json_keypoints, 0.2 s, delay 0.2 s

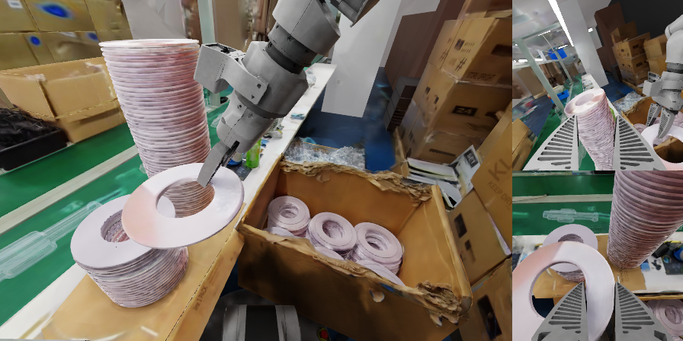R 210 107 302, 19 47 -86, 92 -40 -1, 50. L 143 331 573, 85 -45 -26, -52 -76 -38, 65. Base. Camera -113 26 543, 81 -1 -59, 0 -100 2
{"right": {"points": [186.7, 50.2, 404.5, 177.9, 121.4, 302.1, 242.3, 93.0, 301.0]}, "left": {"points": [40.7, 385.3, 604.0, 120.5, 298.4, 556.2, 165.1, 363.1, 588.9]}, "base": [0.0, 0.0, 0.000]}

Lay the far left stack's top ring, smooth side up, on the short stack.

{"right": {"points": [184.1, 61.1, 403.0, 179.4, 131.0, 301.0, 234.2, 106.6, 299.4]}, "left": {"points": [40.5, 385.6, 604.7, 120.2, 298.3, 556.9, 165.3, 363.7, 590.1]}, "base": [-0.1, 0.0, 0.000]}
